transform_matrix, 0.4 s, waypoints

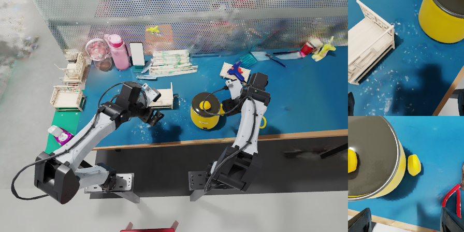R 279 -311 195, 45 9 -89, 32 -95 7, 66. L 272 26 190, 43 -54 -72, -72 -69 7, 98. Camera -161 -34 940, 47 -3 -88, -3 -100 2
right matrix: 0.833 0.319 0.452 0.279 0.314 -0.945 0.088 -0.311 0.456 0.069 -0.887 0.195; gripper: 0.066
left matrix: 0.537 -0.724 0.434 0.272 -0.492 -0.686 -0.536 0.026 0.686 0.074 -0.724 0.190; gripper: 0.098

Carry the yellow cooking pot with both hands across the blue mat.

right matrix: 0.611 0.652 0.448 0.302 0.522 -0.758 0.391 -0.347 0.595 -0.005 -0.804 0.167; gripper: 0.067
left matrix: 0.285 -0.895 0.345 0.283 -0.526 -0.446 -0.724 -0.069 0.801 0.025 -0.598 0.158
